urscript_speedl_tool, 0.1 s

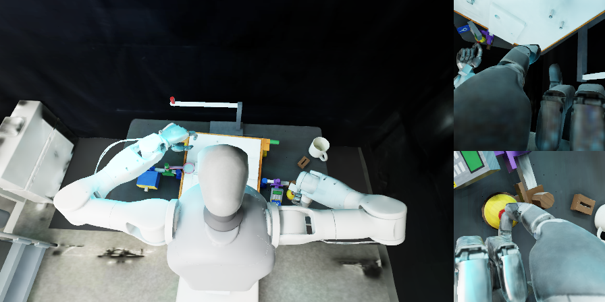R 343 1195 411, -47 77 43, -36 -62 70, 0, tips -38 -92 192, -38 -96 191, -24 -78 97, -3 -79 92, 16 -86 81. L -154 1008 587, 45 87 20, 36 -38 86, 23, tips -44 82 193, -43 113 193, -24 80 99, -4 81 93, 14 86 82. Camera 1281, 1 88 47, 100 -1 0

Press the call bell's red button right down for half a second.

speedl(in_tool([0.000, 0.000, 0.000, 0.00, 0.00, 0.00]), a=5) # right
rq_move(255) # right
set_thumb([0.000, 0.000, 0.000]) # right
set_index([0.000, 0.000, 0.000]) # right
set_middle([0.000, 0.000, 0.000]) # right
set_ring([0.000, 0.000, 0.000]) # right
set_little([0.000, 0.000, 0.000]) # right
speedl(in_tool([0.000, 0.000, 0.000, 0.00, 0.00, 0.00]), a=5) # left
rq_move(186) # left
set_thumb([0.000, 0.000, 0.000]) # left
set_index([0.000, 0.000, 0.000]) # left
set_middle([0.000, 0.000, 0.000]) # left
set_ring([0.000, 0.000, 0.000]) # left
set_little([0.000, 0.000, 0.000]) # left
